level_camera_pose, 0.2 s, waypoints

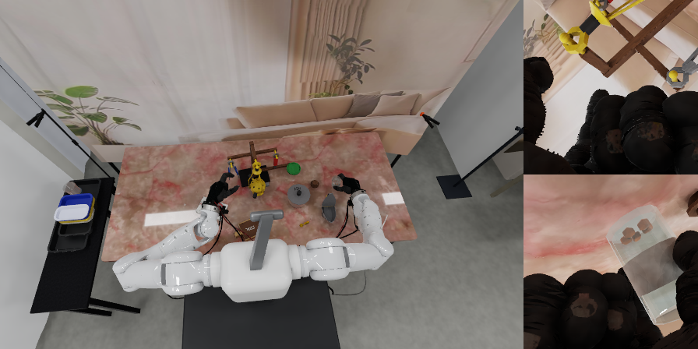R 399 1358 736, -73 57 38, -40 9 -91, 45, tips 1 -113 204, 4 -173 200, 8 -122 130, 21 -120 123, 32 -118 111. L -144 1119 614, 91 -5 42, -42 0 91, 48, tips -17 113 192, -15 175 195, -1 122 125, 9 123 120, 18 125 101. Camera 1426, -1 86 51, 100 2 0
R600839434427557538460509409045t500500500i500500500m500500500r500500500l500500500 L464780404591495542458500591048t500500500i500500500m500500500r500500500l500500500

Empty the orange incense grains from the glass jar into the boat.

R603839428434567533468514406030t499500500 L464780404591495542458500591050
